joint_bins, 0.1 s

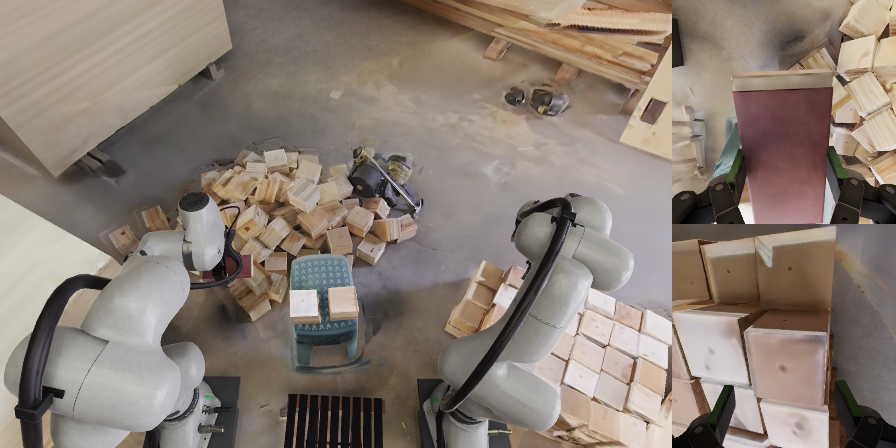R joints -29 41 -7 -105 4 128 -94, 450 -722 -28, -25 14 -96, 81 -51 -29, 90. L joints 20 -26 -36 -159 -22 135 -92, 356 298 163, 0 0 -100, 99 11 0, 71. Camera -180 -15 1244, 54 -1 -84, 0 -100 2

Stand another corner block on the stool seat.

127 128 129 128 127 128 128 255 128 128 128 128 128 128 128 87
